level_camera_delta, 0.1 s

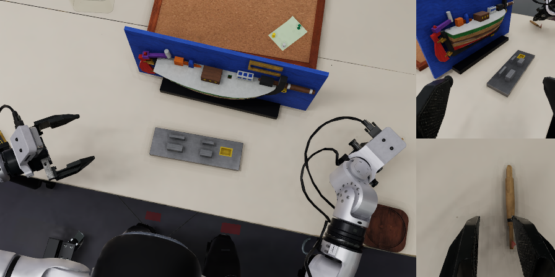R 346 898 215, 56 68 47, 65 -1 -76, 30. L -233 780 213, 88 21 42, 43 0 -90, 81. Camera 940, 0 96 26, 100 0 0

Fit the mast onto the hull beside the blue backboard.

R517502489499504503499 L500500500500500500501
